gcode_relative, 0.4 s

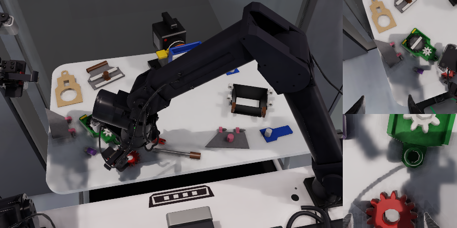R 192 91 22, 19 18 -97, 67 -74 -1, 62. L 210 279 276, 55 -18 -82, -31 -95 0, 42. Camera -271 78 698, 64 -12 -76, -19 -98 0

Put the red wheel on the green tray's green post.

T1 G91 G1 X1.1 Y1.0 Z-5.0 A-0.1 B-0.3 C0.2 S38.0
T2 G91 G1 X0.0 Y0.0 Z0.0 A0.0 B0.0 C0.0 S41.1
